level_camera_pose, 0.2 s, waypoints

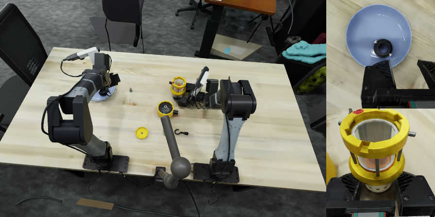R 98 820 572, -84 34 41, 44 0 90, 56. L -276 740 571, -20 83 52, 91 -4 42, 55. Camera 846, 2 87 50, 100 -2 0
R524705393416534541544500590056 L431685393480583552591496542055

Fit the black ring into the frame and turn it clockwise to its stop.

R524705393416534541544500590015 L425689391472584547587501550054
